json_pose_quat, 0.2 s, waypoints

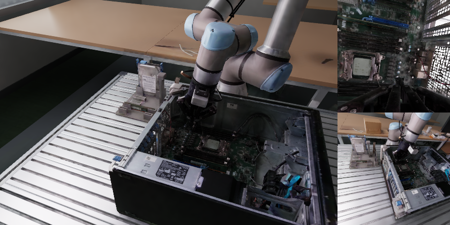R 327 -75 98, -3 -19 -98, 15 -97 18, 2. Camera 960 83 604, -76 -28 -59, -35 94 1
{"arm": {"position": [0.327, -0.075, 0.098], "rotation": [0.092, 0.993, 0.074, -0.024], "gripper": 0.002}}

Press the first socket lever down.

{"arm": {"position": [0.316, -0.078, 0.099], "rotation": [0.104, 0.994, 0.003, -0.026]}}
